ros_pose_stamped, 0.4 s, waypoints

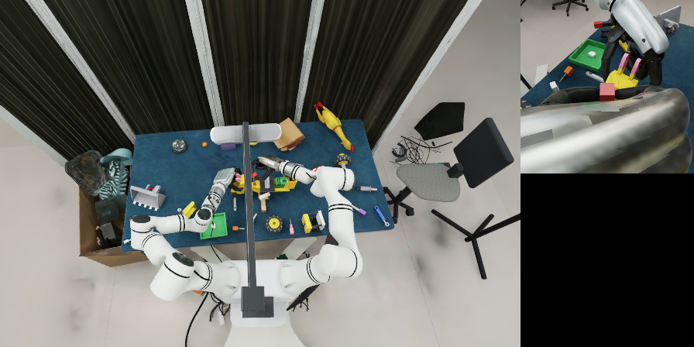R 443 -2 163, -42 77 -48, 87 49 3, 15, tips -5 93 117, -20 109 146, -18 82 83, -33 77 73, -53 77 67. L 440 59 100, 2 -69 -72, 100 2 1, 45, tips -4 87 142, 13 128 162, 19 77 104, 39 77 99, 54 76 80. Camera -154 7 1356, 45 -3 -89, -6 -100 0
right_pose: {position: {x: 0.4425, y: -0.0019, z: 0.1630}, orientation: {x: -0.429, y: -0.746, z: -0.267, w: 0.434}}
right_gripper: {position: 0.0149}
right_thumb: {thumb_x: -0.0048, thumb_y: 0.0932, thumb_z: 0.1167}
right_index: {index_x: -0.0196, index_y: 0.1086, index_z: 0.1456}
right_middle: {middle_x: -0.0180, middle_y: 0.0822, middle_z: 0.0826}
right_ring: {ring_x: -0.0326, ring_y: 0.0773, ring_z: 0.0731}
right_little: {little_x: -0.0525, little_y: 0.0772, little_z: 0.0674}
left_pose: {position: {x: 0.4401, y: 0.0585, z: 0.1001}, orientation: {x: 0.650, y: 0.662, z: -0.259, w: 0.268}}
left_gripper: {position: 0.0446}
left_thumb: {thumb_x: -0.0037, thumb_y: 0.0874, thumb_z: 0.1421}
left_index: {index_x: 0.0130, index_y: 0.1276, index_z: 0.1616}
left_middle: {middle_x: 0.0195, middle_y: 0.0768, middle_z: 0.1045}
left_ring: {ring_x: 0.0390, ring_y: 0.0769, ring_z: 0.0986}
left_little: {little_x: 0.0542, little_y: 0.0756, little_z: 0.0804}

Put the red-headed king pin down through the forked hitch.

right_pose: {position: {x: 0.4410, y: -0.0019, z: 0.1585}, orientation: {x: -0.428, y: -0.747, z: -0.266, w: 0.434}}
right_gripper: {position: 0.0000}
right_thumb: {thumb_x: -0.0049, thumb_y: 0.0931, thumb_z: 0.1170}
right_index: {index_x: -0.0196, index_y: 0.1085, index_z: 0.1456}
left_pose: {position: {x: 0.4400, y: 0.0584, z: 0.1002}, orientation: {x: 0.650, y: 0.662, z: -0.260, w: 0.269}}
left_gripper: {position: 0.0000}
left_thumb: {thumb_x: -0.0036, thumb_y: 0.0871, thumb_z: 0.1424}
left_index: {index_x: 0.0130, index_y: 0.1273, index_z: 0.1615}
